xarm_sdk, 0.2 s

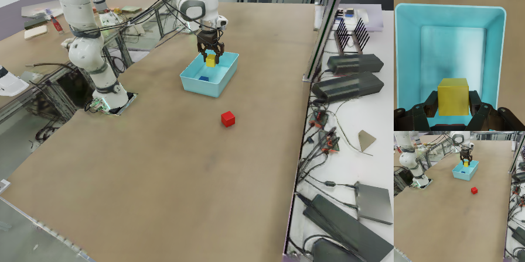R 470 350 141, -3 3 -100, 100 2 -3, 51. Camera 886 -596 734, -35 56 -75, 90 41 -11
arm.set_servo_cartesian([469.7, 349.7, 140.9, -178.5, -1.7, 90.8])
arm.set_gripper_position(671)

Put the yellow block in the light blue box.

arm.set_servo_cartesian([440.4, 368.8, 90.7, -179.9, 0.0, 87.2])
arm.set_gripper_position(135)
